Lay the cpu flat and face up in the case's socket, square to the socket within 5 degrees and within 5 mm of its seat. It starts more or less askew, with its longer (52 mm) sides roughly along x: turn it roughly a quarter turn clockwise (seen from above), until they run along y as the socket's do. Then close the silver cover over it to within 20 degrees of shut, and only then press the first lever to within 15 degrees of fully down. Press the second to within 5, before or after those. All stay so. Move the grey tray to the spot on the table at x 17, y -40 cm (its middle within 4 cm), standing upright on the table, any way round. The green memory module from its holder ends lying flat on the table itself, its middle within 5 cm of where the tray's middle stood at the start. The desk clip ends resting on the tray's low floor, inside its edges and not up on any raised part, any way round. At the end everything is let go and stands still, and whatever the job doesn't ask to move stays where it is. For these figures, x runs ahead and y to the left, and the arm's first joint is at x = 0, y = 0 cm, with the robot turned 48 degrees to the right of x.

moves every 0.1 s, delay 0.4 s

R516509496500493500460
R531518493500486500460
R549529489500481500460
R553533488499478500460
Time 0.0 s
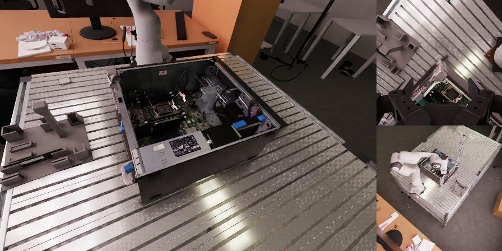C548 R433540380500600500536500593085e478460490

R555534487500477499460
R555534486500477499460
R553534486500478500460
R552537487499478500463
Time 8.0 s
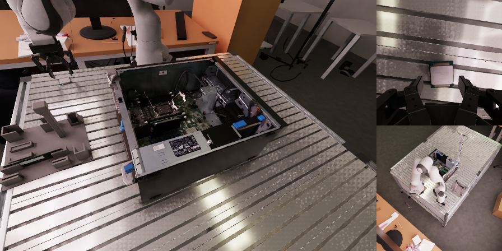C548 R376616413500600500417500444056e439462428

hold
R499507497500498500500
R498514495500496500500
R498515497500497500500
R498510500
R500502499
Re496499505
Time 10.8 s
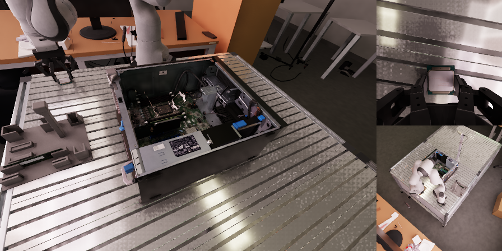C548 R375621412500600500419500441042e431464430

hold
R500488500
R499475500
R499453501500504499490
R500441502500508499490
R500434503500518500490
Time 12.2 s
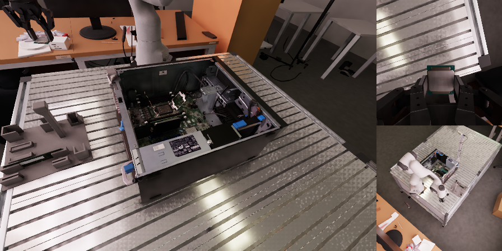C548 R376574412500600500400500492042e462453468

R564500479499517499490
R564499479499516500490
R564499480500516500490
R565500481500516500490
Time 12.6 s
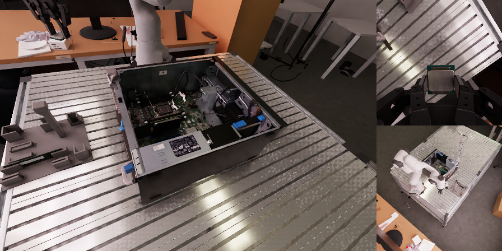C548 R400568404500600501403500525042e479456478

R565500479500516499490
R564500479499517499490
R563500480500517500490
R564499481500516500490
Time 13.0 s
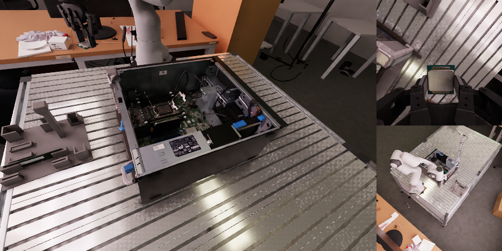C548 R426568395500600501413499549042e488461487

R565499480500516499490e493497499
R564500479500516499490e493493491
R563501479500516500490
R560512480500515500490
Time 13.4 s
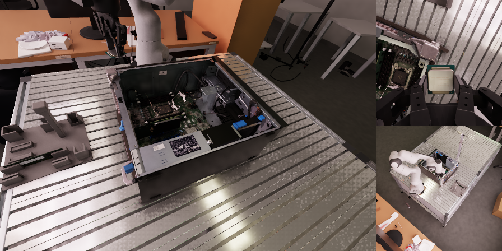C548 R453568386499600500428499569042e489463492

R556523482500514499490
R534546488500509499490
R515559493499504499490
R499567500
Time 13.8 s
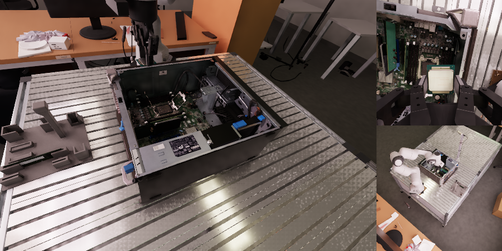C548 R479569378499600500447499585042e487461487

R499566501
R499555501
R498547501
R497524501
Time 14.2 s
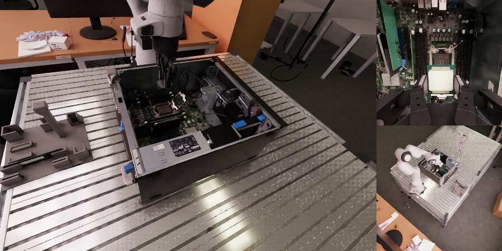C548 R491588374500600501457500590042e485455467

R500511501e480504479
R502504501
hold
hold
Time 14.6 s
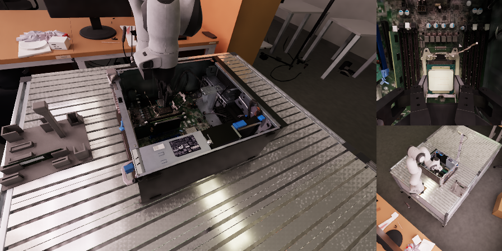C548 R490608375501600500457500590042e473454439

hold
hold
hold
hold
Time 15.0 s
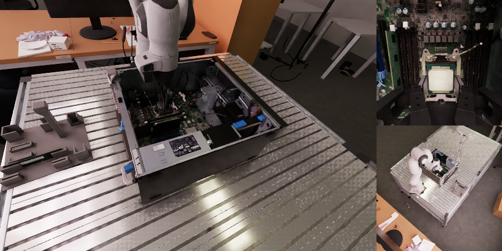C548 R491610375501600500457501590042e468455434

R500503500
R501506500
R502508500
R502508499
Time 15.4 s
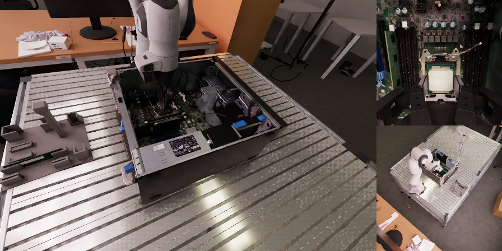C548 R490610375501600500457501590042e468455434

R502507499
R503507499
R501506499
R500504499
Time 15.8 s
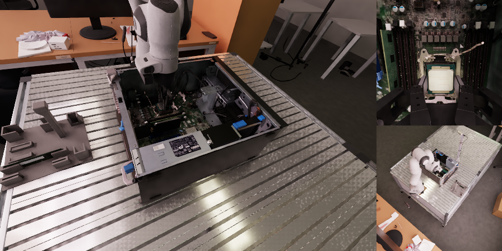C548 R490612375500600500457500590042e465456430

R501503500
R502503500
R502503499
R501503499
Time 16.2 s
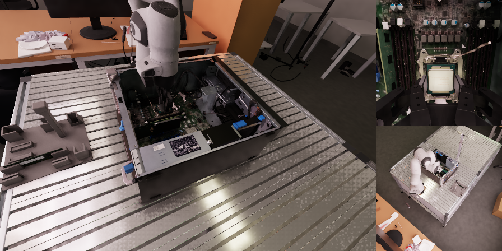C548 R491615375500600500457500590042e463457427

R501503500
R501503500
R500500500
R500500500500500500490
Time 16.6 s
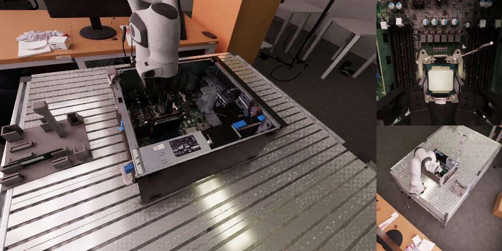C548 R491616375500600500457500590042e462458425

hold
hold
hold
hold
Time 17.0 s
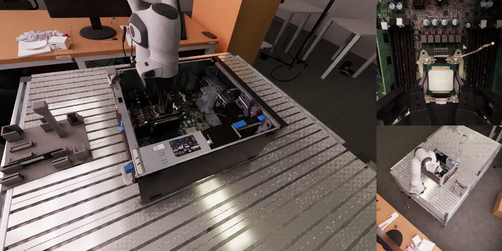C548 R491616375500600499457501590042e462458425

R501500500
R502500501
hold
hold
hold
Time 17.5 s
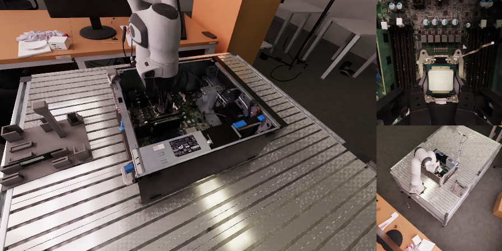C548 R491616375500600499457500590042e462458425

hold
R501499500
hold
hold
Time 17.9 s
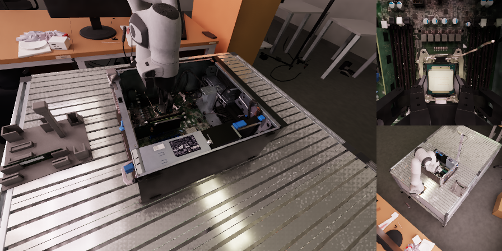C548 R491616375500600499457501590042e462458425

hold
hold
hold
hold
R500500500500500500514
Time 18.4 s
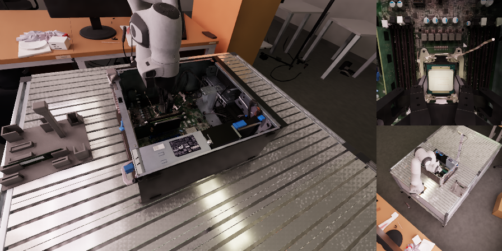C548 R491616375500600499457500590042e462458425

R499500500500500500507
R499486500500500500507
R500471500
R499462501
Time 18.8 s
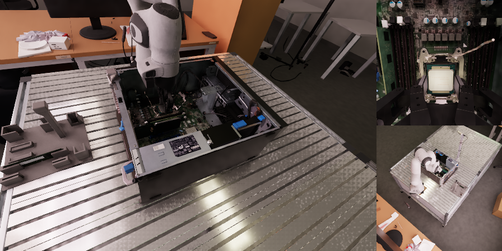C548 R491615375500600499457500590042e463458426

R502460504e559491579
R503470503e541496559
R505479503e525499540
R505492502
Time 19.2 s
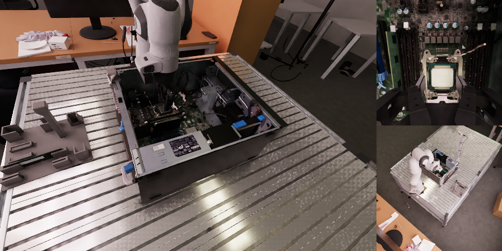C548 R490610374499600499457501590049e468455434

R500503500
R498502498
R502500499
R502500500
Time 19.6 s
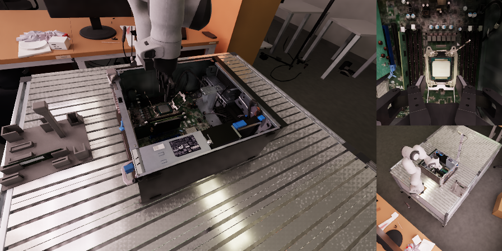C548 R491600375499600499457501590049e482453452

hold
hold
hold
R513495506500500500460
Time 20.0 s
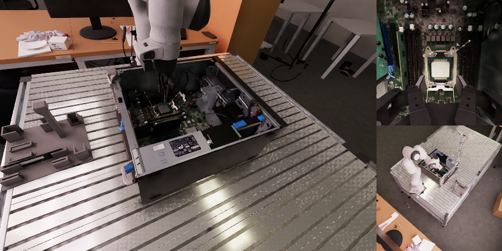C548 R491601375500600499457500590049e481453451

R525490512501500500460
R538487519500500500460
R541489521500501500464
R541500522500501500472
R539506520501500500481
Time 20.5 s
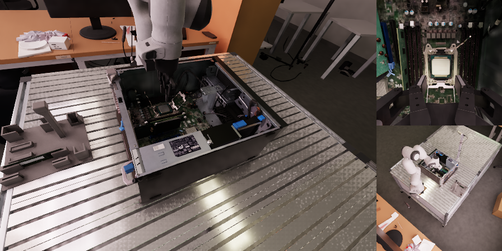C548 R494600376500600500457500590041e482453453

R522521511500500499490
R507531502
R486518492
R480495487
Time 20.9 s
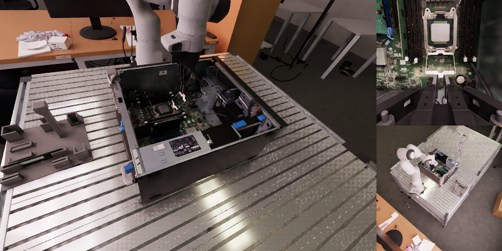C548 R511598385499600500457500590006e485454462

R476481486
R479483491
R472493489
R469497486
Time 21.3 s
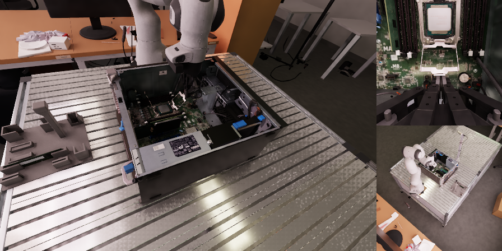C548 R512605385501600500457500590001e482454449

R472504487
R474509487
R476516488
R478520488
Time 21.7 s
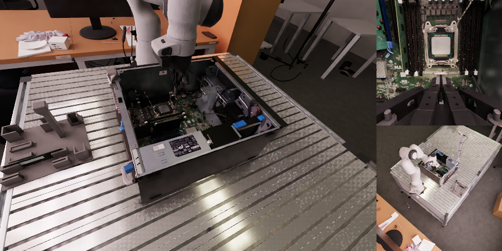C548 R501600380500600499457501590001e484454457

R485524491
R489525492
R494521495e454511458
R495518497e467511467
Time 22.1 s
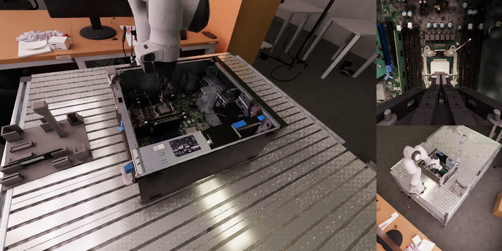C548 R490604375500600500457500590001e478454447

R498512499e483508480
R500504499
R501497498
hold
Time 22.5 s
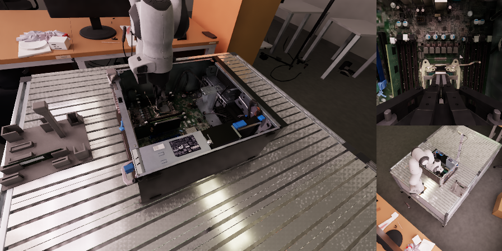C548 R486612373500600500457500590001e464456432

hold
hold
hold
hold
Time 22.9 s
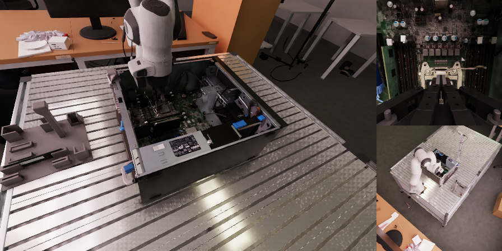C548 R486614372500600500457501590001e460457427

hold
hold
hold
R495488498
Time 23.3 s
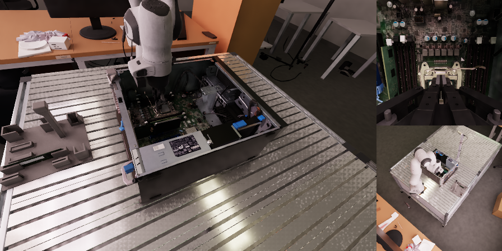C548 R486614373500600500457500590001e460457428

R490475496
R479467494504500503499
R477466494508500504499e551494544
R470473492514500506499e518498516
R467484492518500507499
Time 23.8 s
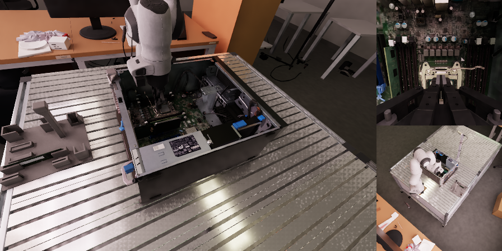C548 R484611372501600500457501590001e463456431

R472502506518500508499
R481504515516500506499
R496500512508500506499
R502499502
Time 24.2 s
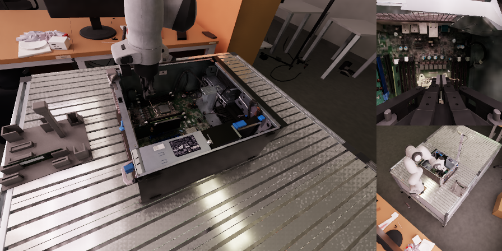C548 R474600370492599514458484589001e477454444

R512500502
R521499509
R529498513
R528498513
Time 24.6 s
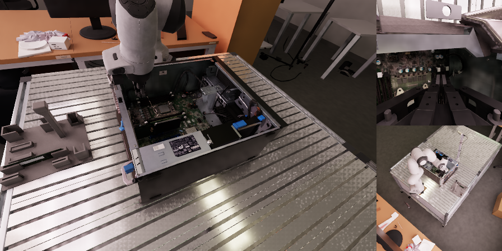C548 R467600375485594532460465585001e466454435

R526506512
R525511511
R522518510
R519522508
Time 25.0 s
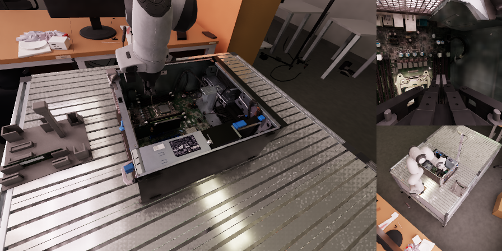C548 R476600378485594531460465585001e470454437

R513524504
R508523502
R504517499
R504513499
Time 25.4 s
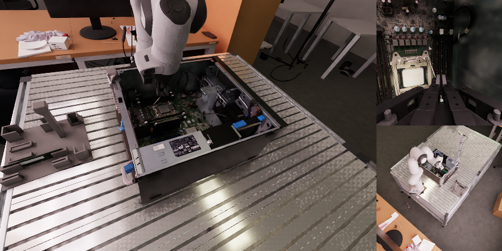C548 R486605384485594531460465585001e468455434

R501507498
R500503498
R502485494
R505470491499499499499
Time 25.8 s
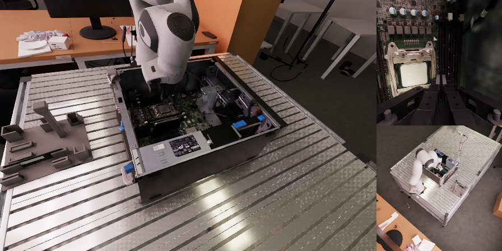C548 R490613385485594532460465585001e456460423

R505455483490499496499
R507453481482500492499
R506455479475500488499e594501616
R509450473470500486499e560509611
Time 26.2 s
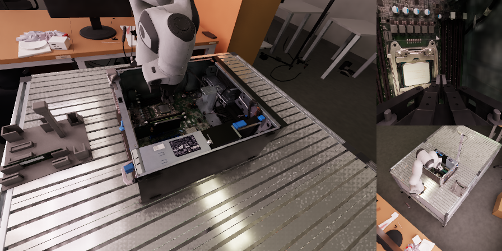C548 R490611383486594531460466585001e459459425

R509461478477500488499e528509578
R505479492488499493499e507505538
hold
R499503498
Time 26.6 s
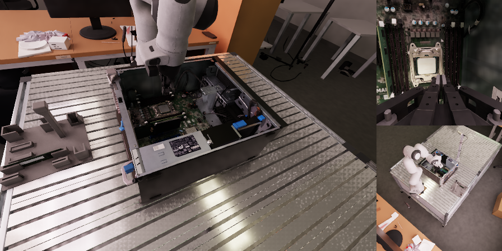C548 R492597378492598515458483589001e484454451

R500500497
hold
hold
hold
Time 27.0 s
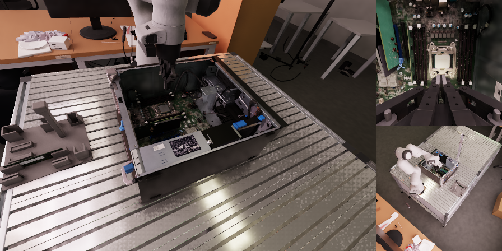C548 R493590374500600500457500590001e491456468

R498482498500500500540
R495465497500500500540
R482451492501499500540
R470453489501499500540
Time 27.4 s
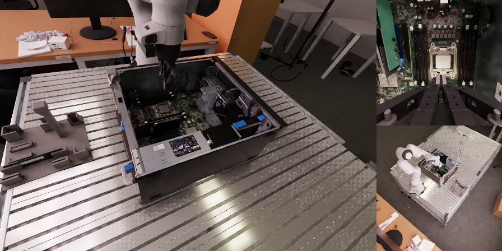C548 R493590374500600500457500590001e491457469

R451472480501499500531
R444487477501498500523
R442500476501498500514
R443500473500498500506
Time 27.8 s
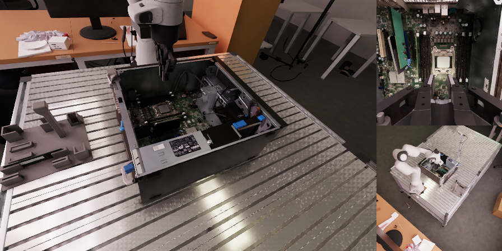C548 R489575372500600499457500590025e493459477

R443499474500498500500
R444500475500498500500
R443500474500498500500
R444500474500497500500
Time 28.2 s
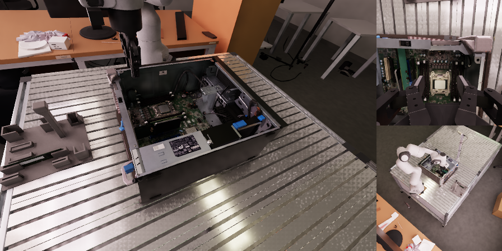C548 R465570362500600500455500589052e489456467

R443499474
R443499474500498500500
R445506474
R447512474501498499500
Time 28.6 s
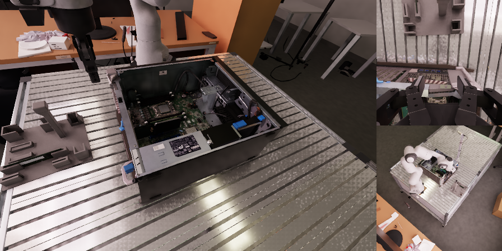C548 R441570352500600500453500588052e477453452

R462524479
R476530484
R494519493
R499503498
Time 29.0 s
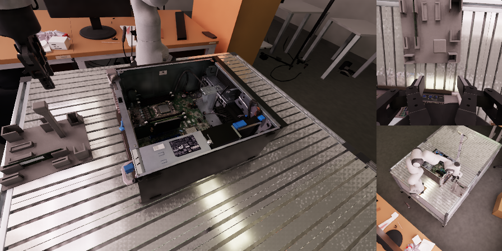C548 R417572342500600500450500587052e460454440

R500494500
R501498501
hold
hold
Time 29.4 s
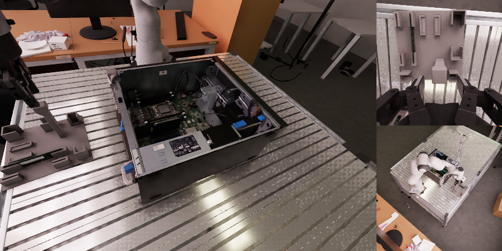C548 R408581337501600501450500586052e445458431

hold
hold
R501510500
R502520499
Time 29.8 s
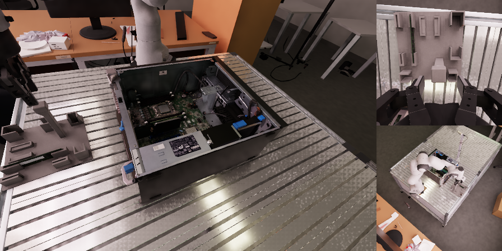C548 R408581337500600501450500586052e446458431

R502528499
R500527499
R499514500
R499504500
R499498500
hold
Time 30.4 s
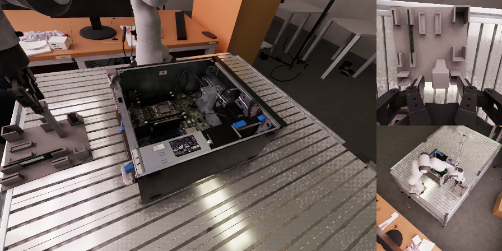C548 R409589337501600501449500586052e442460429

hold
hold
hold
R500500500500500501460
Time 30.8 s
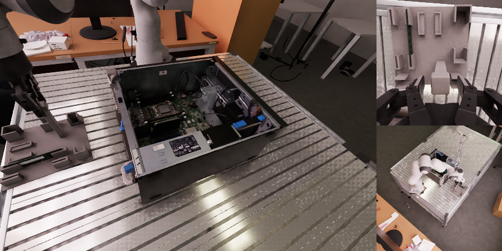C548 R408591337501600500450500586052e441461428

R500500500500500501460
R501500500499500500460
R500500500499500500460
R500500500500500500469
R500500500500500500473
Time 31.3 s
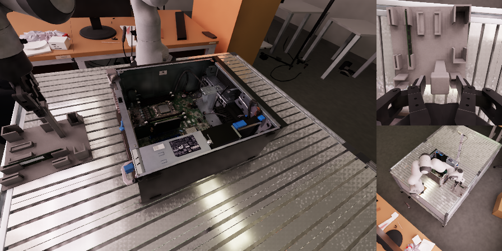C548 R408591337500600501450499586044e441461428

R500500500500500500473
R499489505500500500473
R498477510
R494479530
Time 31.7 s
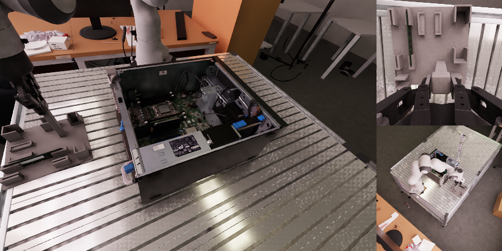C548 R408591337500600500450500586027e442460429

R491491547
R489503559
R488501556
R489497554
R489498555
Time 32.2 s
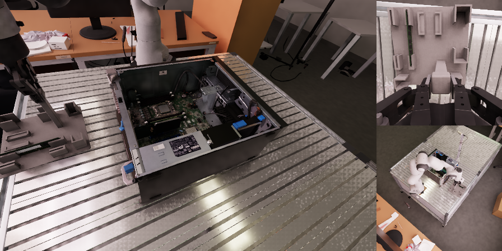C548 R407584345500600501450499586027e448457434

R489499550
R491500544
R495506525
R497513512
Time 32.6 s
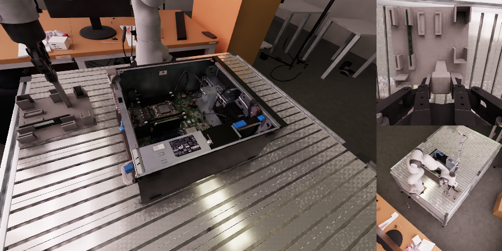C548 R402585370500600501450499586027e460453444

R499509500
R498503499
R498497499
R499498499
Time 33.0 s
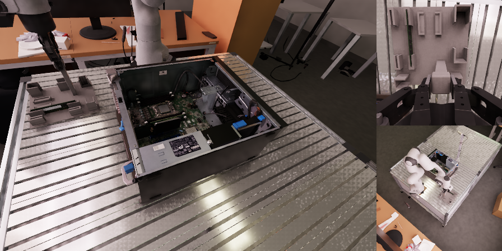C548 R399587386500600501450500586027e467452449

hold
hold
hold
hold
